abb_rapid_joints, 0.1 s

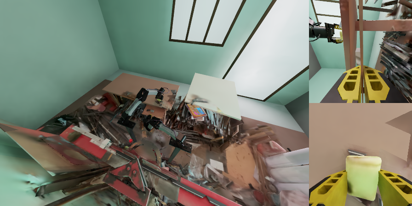R joints 156 151 120 -32 -15 -21, -564 -108 -35, -51 -6 -86, -3 100 -5, 53. L joints -107 189 112 70 72 90, -304 -142 -156, -100 -1 -3, 3 11 -99, 2. Camera 355 182 920, -62 -25 -74, -38 93 0
T_ROB_R: MoveAbsJ [156.2,151.1,119.8,-31.9,-15.4,-21.2], vmax, fine, tool0;
T_ROB_R: g_MoveTo 53.1;
T_ROB_L: MoveAbsJ [-107.3,188.6,111.8,70.4,72.3,89.6], vmax, fine, tool0;
T_ROB_L: g_MoveTo 2.3;

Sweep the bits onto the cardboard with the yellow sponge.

T_ROB_R: MoveAbsJ [155.0,161.6,140.9,-38.2,-11.6,-17.0], vmax, fine, tool0;
T_ROB_R: g_MoveTo 42.8;
T_ROB_L: MoveAbsJ [-106.8,183.5,106.2,76.4,73.3,90.0], vmax, fine, tool0;
T_ROB_L: g_MoveTo 0.0;
